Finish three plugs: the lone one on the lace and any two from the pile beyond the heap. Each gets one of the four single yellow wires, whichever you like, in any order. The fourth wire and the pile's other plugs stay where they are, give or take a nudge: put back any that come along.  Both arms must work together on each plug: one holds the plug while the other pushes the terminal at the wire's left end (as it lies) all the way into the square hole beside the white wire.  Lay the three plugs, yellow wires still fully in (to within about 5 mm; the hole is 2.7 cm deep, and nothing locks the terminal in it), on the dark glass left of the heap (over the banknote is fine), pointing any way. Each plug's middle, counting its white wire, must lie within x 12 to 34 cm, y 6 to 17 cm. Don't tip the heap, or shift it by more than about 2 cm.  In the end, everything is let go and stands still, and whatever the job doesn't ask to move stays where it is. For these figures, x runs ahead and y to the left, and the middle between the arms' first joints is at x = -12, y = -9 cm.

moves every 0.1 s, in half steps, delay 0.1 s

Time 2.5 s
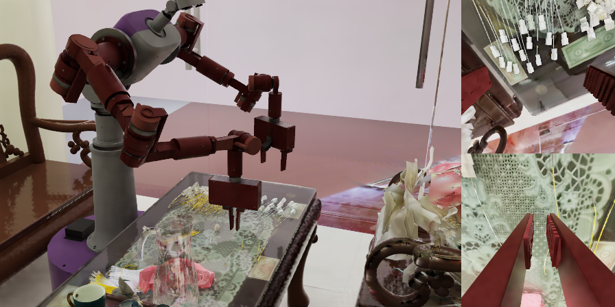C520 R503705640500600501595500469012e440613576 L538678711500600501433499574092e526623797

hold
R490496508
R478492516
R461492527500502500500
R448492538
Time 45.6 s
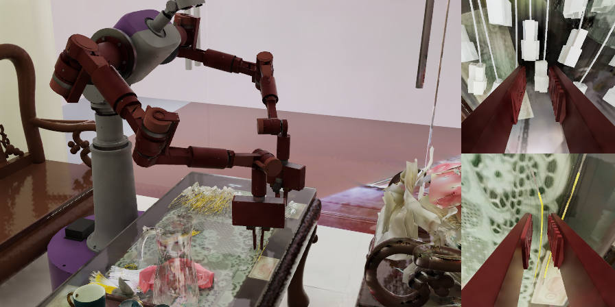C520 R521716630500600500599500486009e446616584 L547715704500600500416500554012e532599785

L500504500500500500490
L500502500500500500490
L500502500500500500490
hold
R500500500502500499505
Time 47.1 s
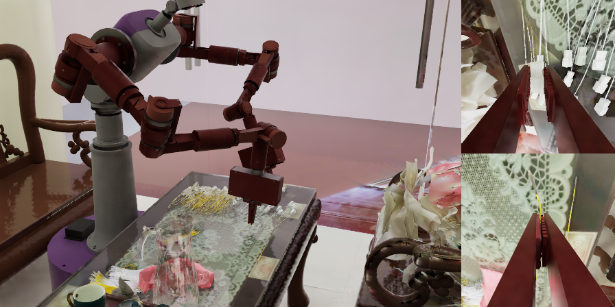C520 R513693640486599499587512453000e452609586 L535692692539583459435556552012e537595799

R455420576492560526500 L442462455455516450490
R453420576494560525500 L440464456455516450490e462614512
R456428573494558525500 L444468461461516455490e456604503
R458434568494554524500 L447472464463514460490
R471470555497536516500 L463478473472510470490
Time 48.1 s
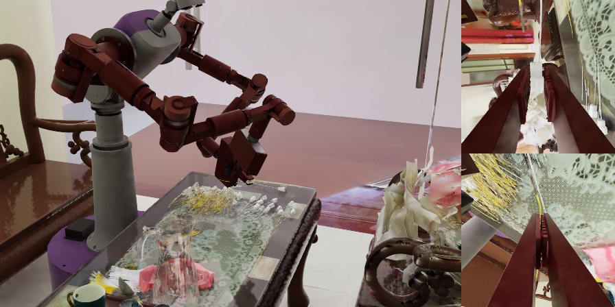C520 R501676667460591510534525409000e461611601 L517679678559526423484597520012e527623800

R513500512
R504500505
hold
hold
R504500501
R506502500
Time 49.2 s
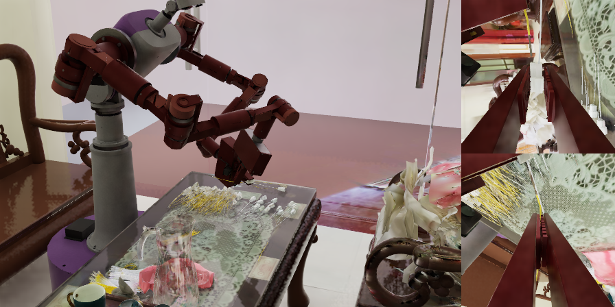C520 R504677669460591510534525409000e463611605 L517679678559526423484597520012e527623800

hold
R501502504
R504502505
R505502507
R505500507
R506500506
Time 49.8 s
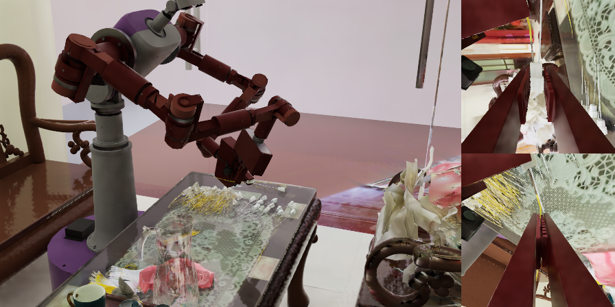C520 R505677670460591510534525409000e464611606 L518679678559526424484597520012e527623800

R508500506
R506500504
hold
hold
hold
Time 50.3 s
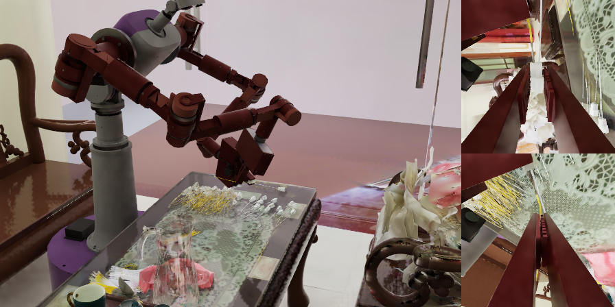C520 R506677670460591510534524409000e465611607 L519680678560526424484597520012e527623800

R502500499
R503500497
R503500497
hold
R503500501
R503500503
hold
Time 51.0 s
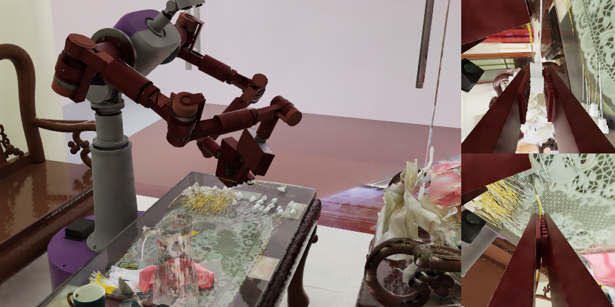C520 R507677670460591510534525409000e465610607 L518680678560526424484597520012e527623800

hold
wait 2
R503502501502500495500
R505504502507500489500
R508506504509498488500
R511506507509498490500
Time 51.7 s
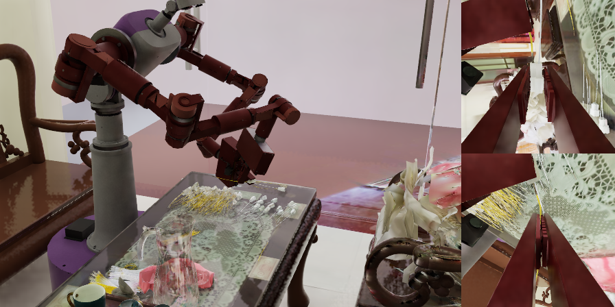C520 R508678671466593513536526410000e464611606 L519679678560525424484597520012e527623800

R512504511506500494500
R513502512
R515500512
R515500512
R510500509
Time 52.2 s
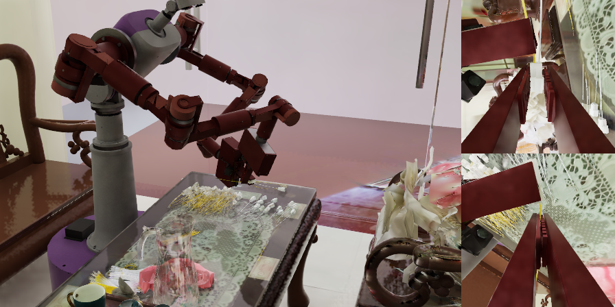C520 R511679674468593516537528411000e464612606 L519680678560526424484597520012e527623800

R507500508
R504500505
hold
hold
hold
R503500501501500497514
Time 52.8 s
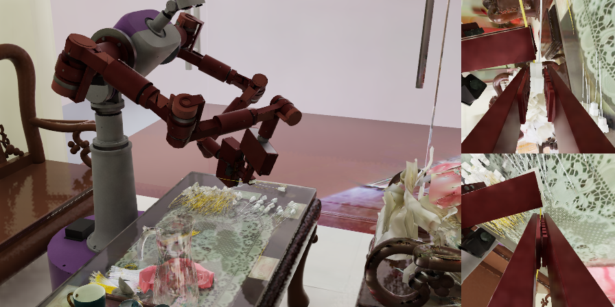C520 R512679674467593515537527411000e465611608 L519680679560526424484597520012e527623800

R502500499501500497513
R500500500502500499505
hold
hold
hold
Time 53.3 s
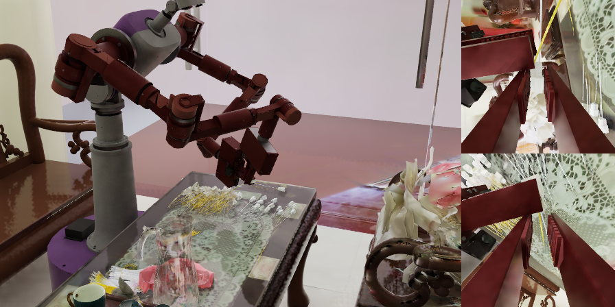C520 R512678675469594516537527411014e465610607 L519680678560526424484597520012e527622800

R506486498
R509474495
R509458484 L505502507508506506490
R510450475 L507504514515510512490
R501454455500500500514 L523504530527514522490
R491460438500500500514 L529506541537520532490
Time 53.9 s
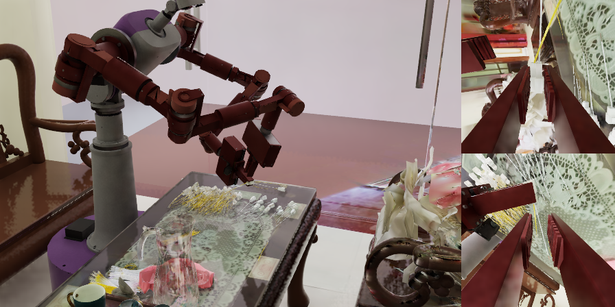C520 R514668670469594517537528412023e465607604 L518683681550541424476591534012e532611804

R483468429498500501505 L539500550541524538490
R482472430 L538500554544526542490e546326545
R487480445 L544498557546526541490e526294501
R490488459 L539498556547526543490
R495494480 L542494553546526541490
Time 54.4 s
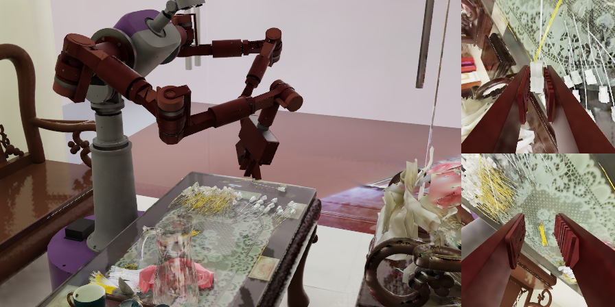C520 R510662655469594516537527411028e460604594 L525685696506582443461554574012e537571803

R498498494 L547492549545526537490
L554500555546528533490e342392253
L553508566548534534490e395504325
L547522572542536528490e465568406
L537538568533532520490
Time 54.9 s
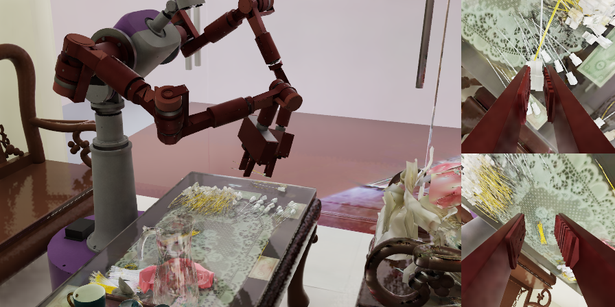C520 R510662654469594516537527411028e460603592 L537687710469593480473512596012e519543764

L528558562521528512490
L532568559510530505490e541584519
L530574561504530501490e547578536
L539578561501528497490
L525566546501528491490
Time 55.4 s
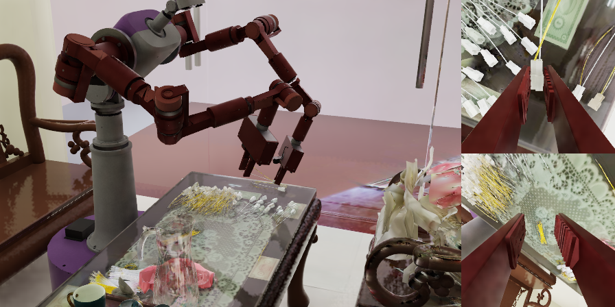C520 R510662654469594516537527411028e460603592 L545704726462593500500501600012e524562763

L514550533500530487490
L510534522498532482490e505496509
L507526513497534480490e504484511
L502514506494536483490
L504508505494536483490
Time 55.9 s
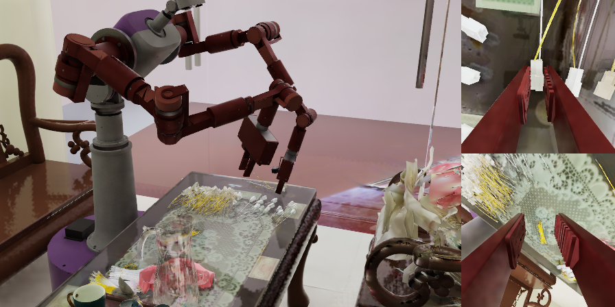C520 R510662654469594516537527411028e460603592 L547714732478597507531500595012e525565764

L503504503494532483490
L503504501491528482490
L503502501490522484490e506476517
L503502501493518486490e509480518
L503502501495508491514
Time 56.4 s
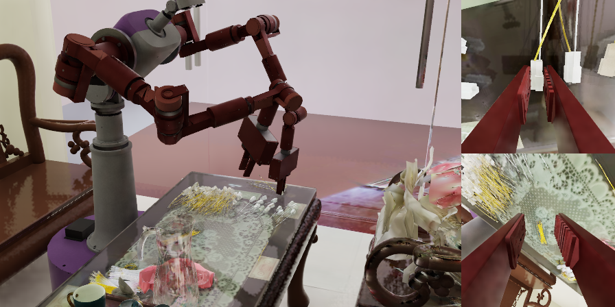C520 R510662654469594516537527411028e460603592 L548714733495600504553499585012e525559764

L502500499497502497510
hold
hold
hold
hold
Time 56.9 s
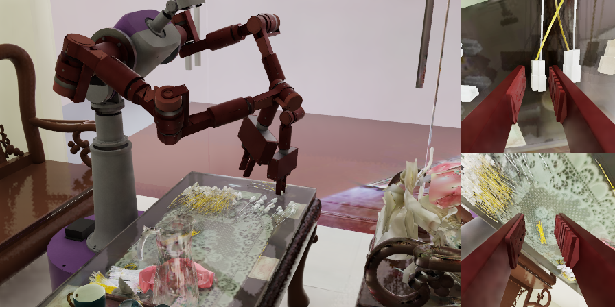C520 R510662654469594516537527411028e460603592 L548715733496600503554500584022e525556766

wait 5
L500482500
L500464500
L497436503
L490416508
L481408513500500500506
L473408520500500500506
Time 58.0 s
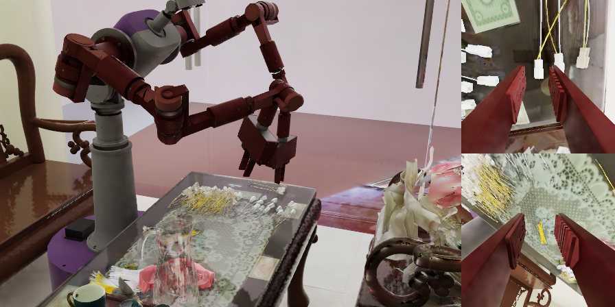C520 R510662654469594516537527411028e460603592 L545698735496600503554500584025e523544769

L479428518
L487450511e490454527
L493476505e500480517
L500492500
L503500501
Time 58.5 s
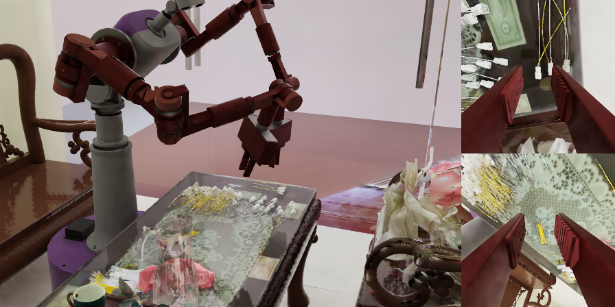C520 R510662654469594516537527411028e460603592 L541688737495600503554500584027e520532773

hold
hold
hold
hold
hold
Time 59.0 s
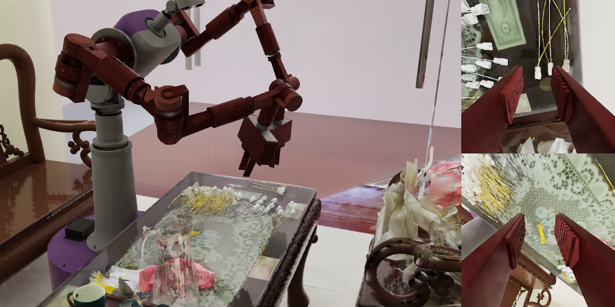C520 R510662654469594516537527411028e460603592 L541688738495600503554500584027e520532774

hold
hold
hold
hold
hold
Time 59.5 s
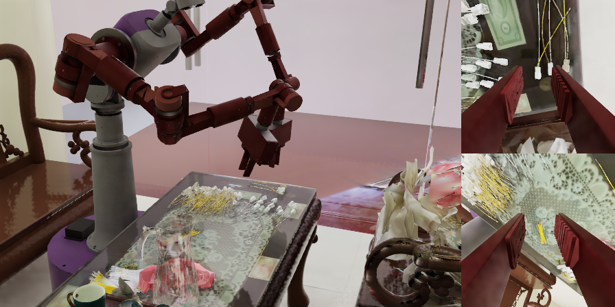C520 R510662654469594516537527411028e460603592 L541688738495600503554500584027e520532774

hold
hold
hold
hold
hold
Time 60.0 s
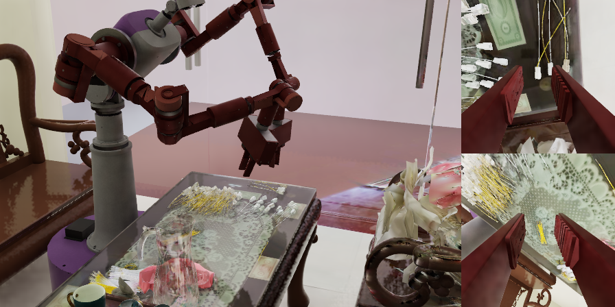C520 R510662654469594516537527411028e460603592 L541688738495600503554500584027e520532774

done
